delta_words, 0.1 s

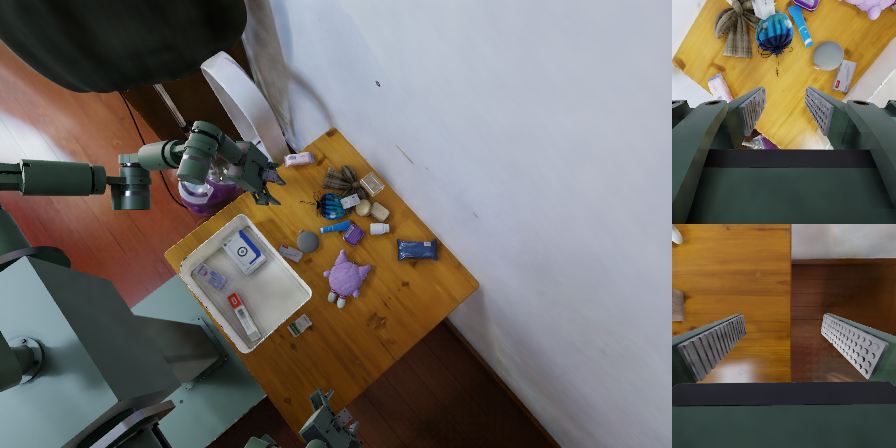R 20 1142 -146, 23 95 20, 64 1 -77, 85. L -156 1104 408, 30 95 -3, -20 3 -98, 49. Camera 1239, 0 96 28, 100 0 0

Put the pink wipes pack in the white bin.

L right 17 up 3 away 58 tipaway 2 ccw 8 open 2
